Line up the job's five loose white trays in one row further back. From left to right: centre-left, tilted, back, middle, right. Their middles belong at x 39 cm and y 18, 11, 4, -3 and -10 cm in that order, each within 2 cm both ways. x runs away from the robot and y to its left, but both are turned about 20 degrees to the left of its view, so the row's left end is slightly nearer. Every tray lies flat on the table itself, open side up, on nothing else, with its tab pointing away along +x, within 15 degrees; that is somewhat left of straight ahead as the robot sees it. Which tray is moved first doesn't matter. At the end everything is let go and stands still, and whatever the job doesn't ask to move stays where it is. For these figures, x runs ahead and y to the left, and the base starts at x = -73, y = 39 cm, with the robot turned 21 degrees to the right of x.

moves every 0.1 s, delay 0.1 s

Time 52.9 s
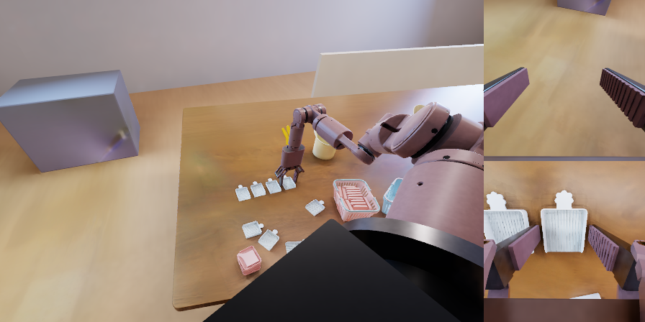C541 R550682425501600500596499529061e583592370 L324677288456567560581501558081e395621182 E463541

R500493501
R500489500
R501489500501504500505
R502490499500507500505
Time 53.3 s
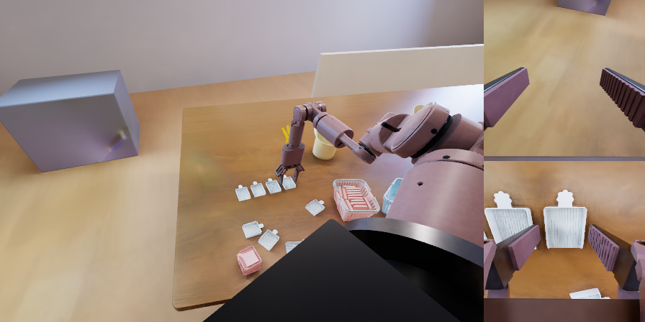C541 R549679424501600500596499528061e584591370 L324677288456567560581501558081e395621182 E463541

R503490496500512500500
R504490494500517500500
R503496496500509500500
R501500500
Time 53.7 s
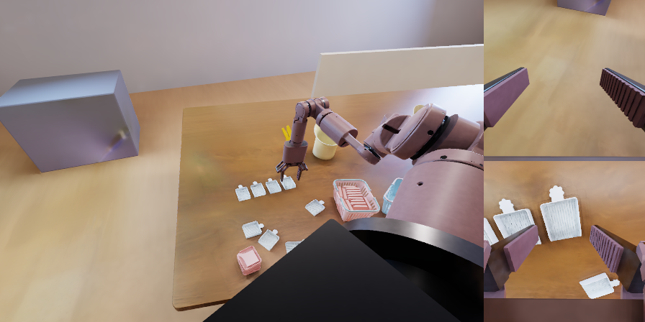C541 R551675423501600500600499509064e587591370 L324677288456567560581501558081e395621182 E463541

hold
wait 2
R499500498500501500500e501502499
R498502492499504501500e501506495
R496504485499509501500e503512490
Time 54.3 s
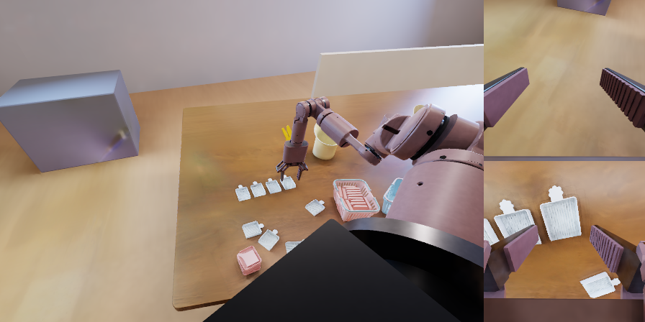C541 R550675422500600500600500507065e588593369 L324677288456567560581501558081e395621182 E463541

R496505479499513501500e504517485
R499505475499517502500e506520481
R503504473499520502500e508522477
R510504471499523500500e509522474
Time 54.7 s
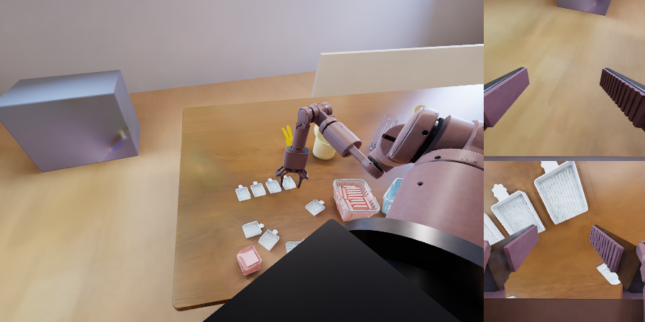C541 R549676413498600499599502484065e590599362 L324677288456567560581501558081e395621182 E463541

R515502473500526500500e510521472
R521501474501527499500e512520470
R528500474501528498500e512517470
R529498477501526497500e511514471
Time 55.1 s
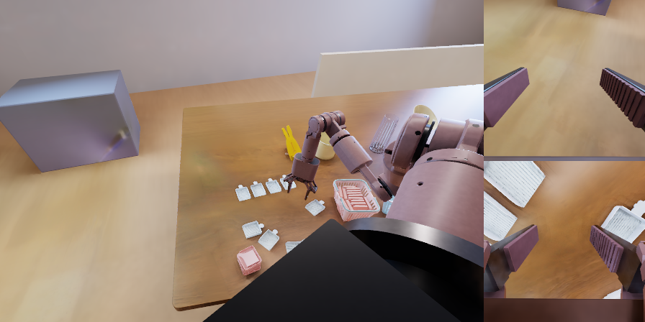C541 R557676401498600500584502446065e594608350 L324677288456567560581501558081e395621182 E463541

R529497479502523497500e510511474
R527497484502521497500e510509477
R522499487501516497500e507505484
R513499492501509498500e505503489
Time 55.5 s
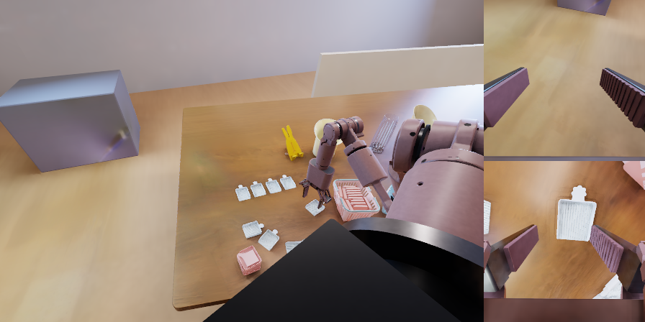C541 R569675392503600502561500421065e598613340 L324677288456567560581501558081e395621182 E463541

R505500497e502501496
hold
hold
hold
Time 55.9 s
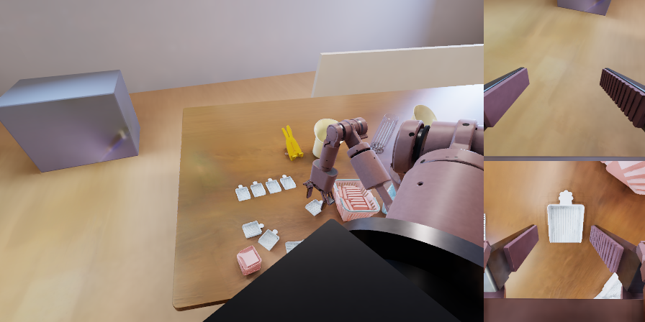C541 R571675391505600503556500417065e599613338 L324677288456567560581501558081e395621182 E463541

hold
R500503499
R500506498
R500508497
R500509497
R500510498
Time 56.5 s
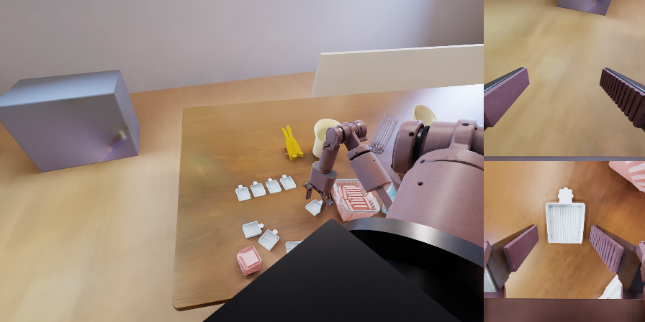C541 R571677391505600504557500417065e599614336 L324677288456567560581501558081e395621182 E463541

R500510499
R500505500
R500504500
R500505500
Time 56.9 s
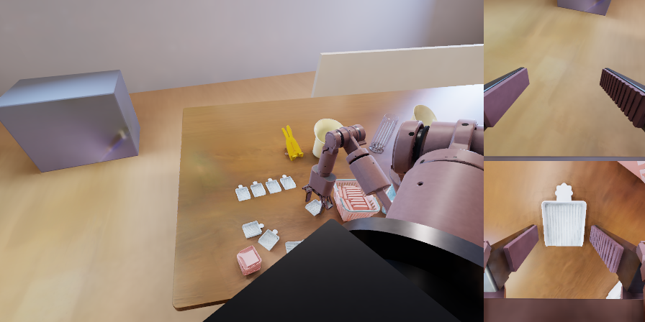C541 R571681390505600503556500417065e599615335 L324677288456567560581501558081e395621182 E463541

R500504499500500500494
R500502499500500500494
R500501500500500500488
R500501500500500500488
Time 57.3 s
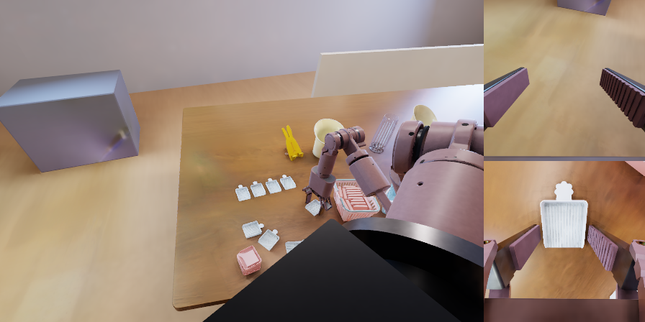C541 R571682390505600504556500417058e599615334 L324677288456567560581501558081e395621182 E463541

R500500500500500500488
R500500500500500500488
R500498500500500500494
R500495500500500500494
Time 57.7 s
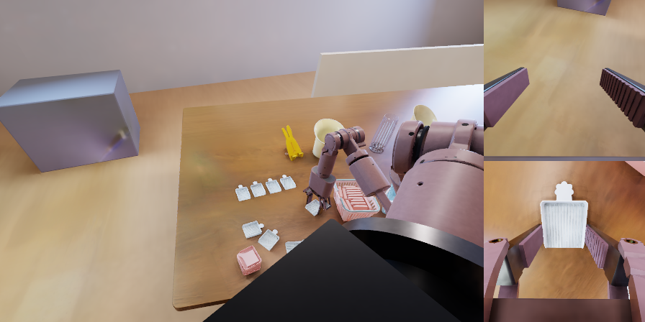C541 R571682390505600503556500417051e599615334 L324677288456567560581501558081e395621182 E463541

R500491500500500500494
R500489501500500500504
R500488501
R500488500
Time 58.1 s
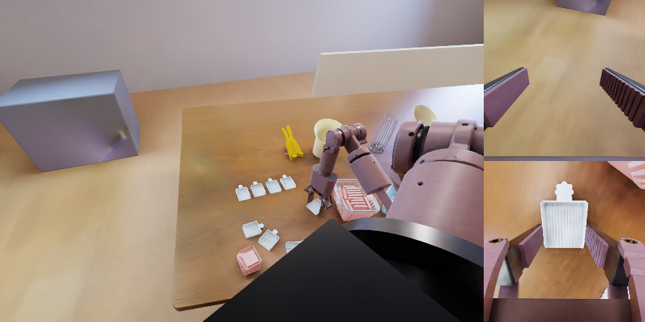C541 R571678389505600502556499417051e599614335 L324677288456567560581501558081e395621182 E463541

R500493501
hold
hold
hold
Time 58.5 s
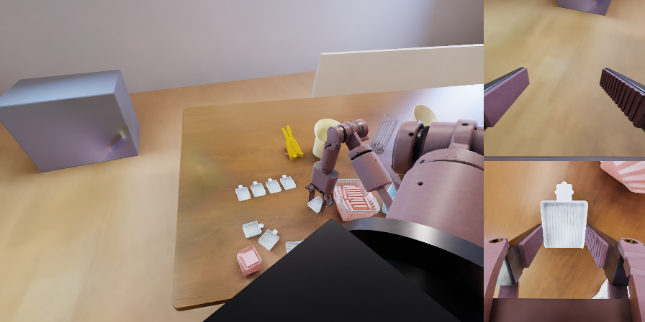C541 R572676389505600502556499417051e600614337 L324677288456567560581501558081e395621182 E463541

hold
R499501503500497500500
R499500507500493500500
R499500510500490500500
R499500512500488500500
R499500512500488500500
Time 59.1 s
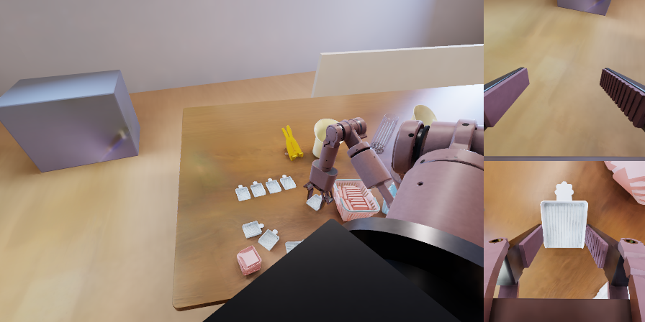C541 R571676393505600503566499425051e600612339 L324677288456567560581501558081e395621182 E463541

R499500513500488500500
R499500513500487500500
R499500513500487500500
R499500513500488500500
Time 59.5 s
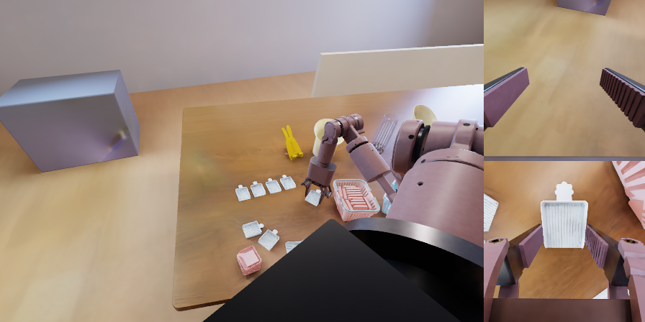C541 R571676398504600504579499439051e602609344 L324677288456567560581501558081e395621182 E463541

R498500513500488500500
R498500513500487500500
R499500513500487500500
R499501513500488500500
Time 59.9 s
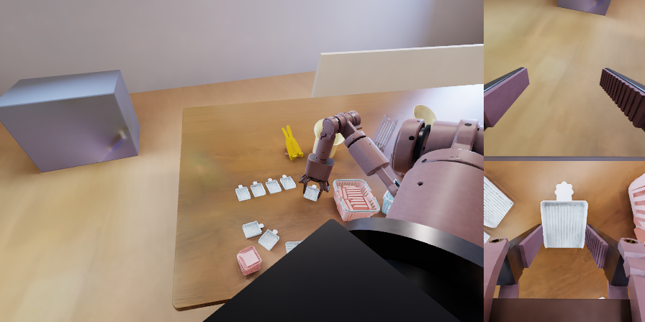C541 R570676404503600504590499456050e603606349 L324677288456567560581501558081e395621182 E463541

R499501513500488500500
R499500513500488500500
R498500513500488500500
R498501512500488500500
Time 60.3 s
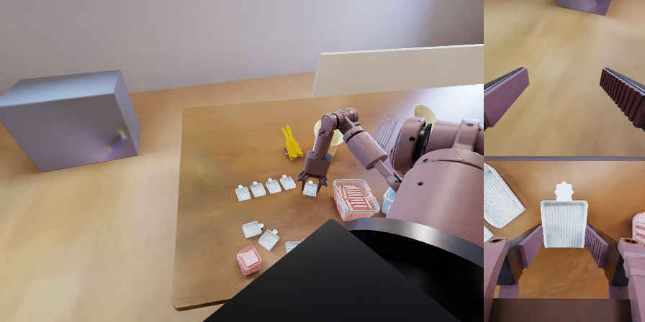C541 R569676410502600504597499474050e603603353 L324677288456567560581501558081e395621182 E463541

R499501512500488500500
R499500513501487500500
R499500513501487500500
R499501513500488499500
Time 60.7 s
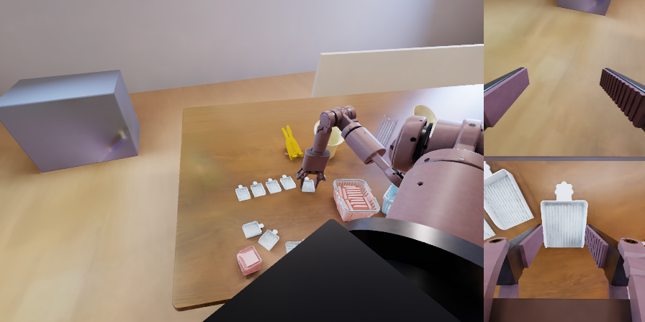C541 R569677415501600505600499494050e602600357 L324677288456567560581501558081e395621182 E463541

R498501513500488500500
R498500513500488500500
R499500513500488500500
R498500513500487500500
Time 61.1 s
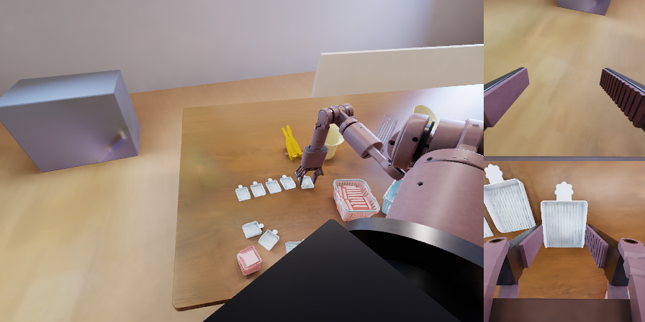C541 R568677421500600505599499514050e600597361 L324677288456567560581501558081e395621182 E463541

R498501512500488500500
R498503512500493500500
R499506510500496500500
R499509506
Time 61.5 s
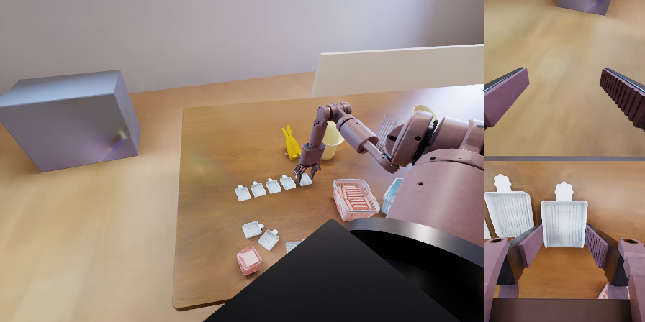C541 R567678426499600505596499528050e598594365 L324677288456567560581501558081e395621182 E463541

R499512502
R499509500
R500505499
R500503499500500500514
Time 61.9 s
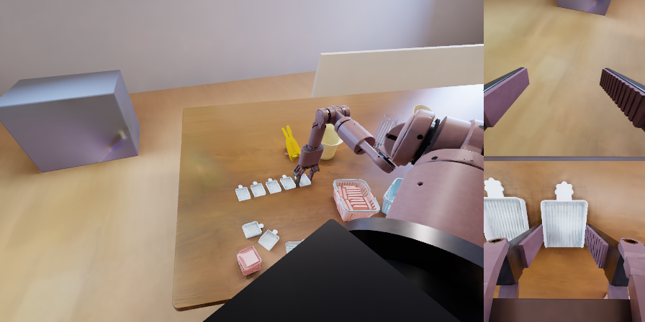C541 R567681428499600505596499529051e596595365 L324677288456567560581501558081e395621182 E463541

R500502500500500500512
R500500500500500500508
R500498500
R500493500
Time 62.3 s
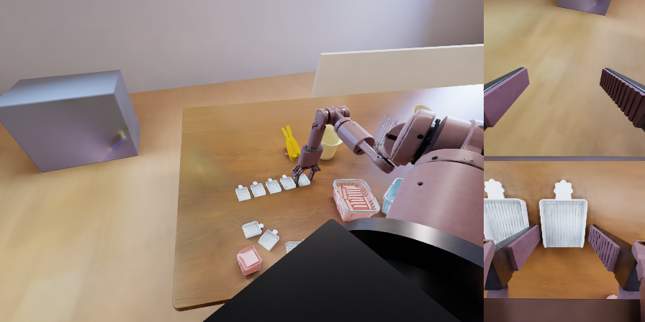C541 R567682428499600505596499529061e596595365 L324677288456567560581501558081e395621182 E463541

R500489500
R501487501500500500520
R501487501500500500520
R500487501500500500514
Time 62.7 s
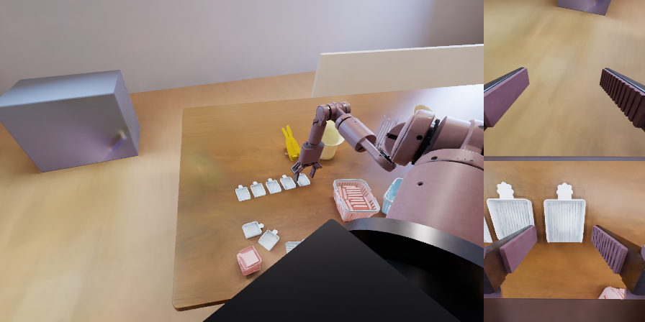C541 R567677427499600505596500529073e597593366 L324677288456567560581501558081e395621182 E463541

R500487500
R500487500
R500488501
R500487501
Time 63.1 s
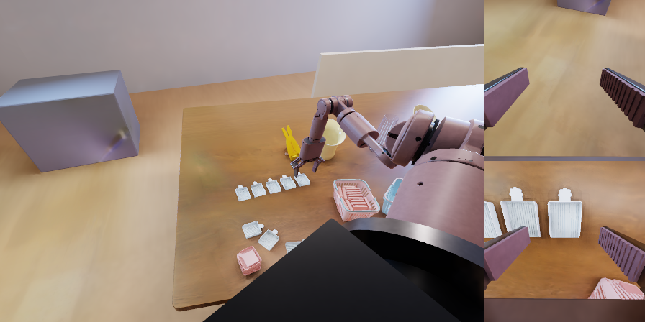C541 R567672427499600505596500529081e598592367 L324677288456567560581501558081e395621182 E463541

R500487500
R501493501
hold
hold
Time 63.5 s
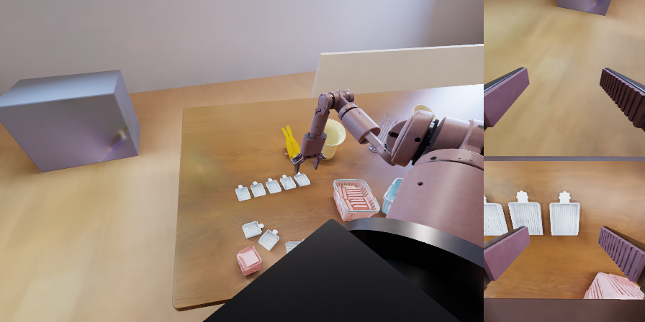C541 R567668428499600505596500529081e599590368 L324677288456567560581501558081e395621182 E463541

hold
hold
hold
hold
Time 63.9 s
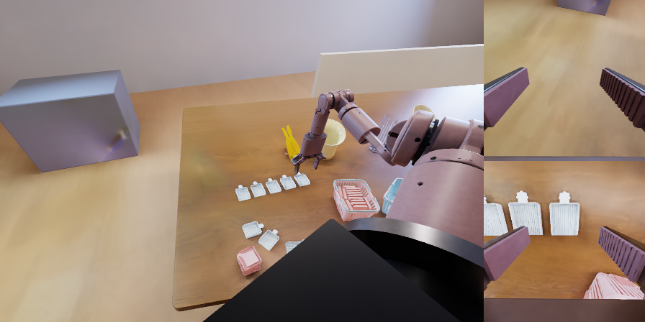C541 R567668428499600505596500529081e599590368 L324677288456567560581501558081e395621182 E463541

hold
hold
hold
hold
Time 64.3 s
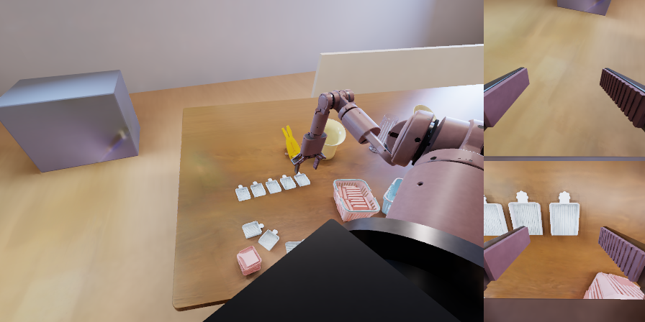C541 R567668428499600505596500529081e599590368 L324677288456567560581501558081e395621182 E463541

hold
hold
hold
hold
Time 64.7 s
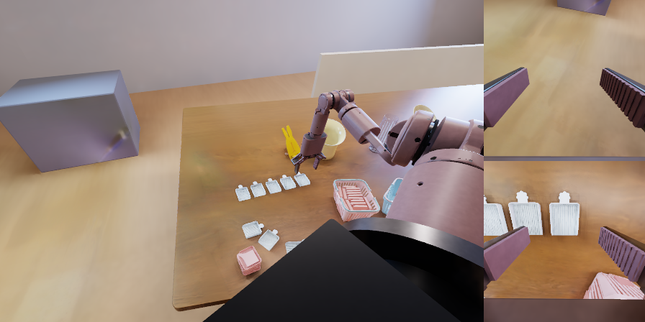C541 R567668428499600505596500529081e599590368 L324677288456567560581501558081e395621182 E463541

done
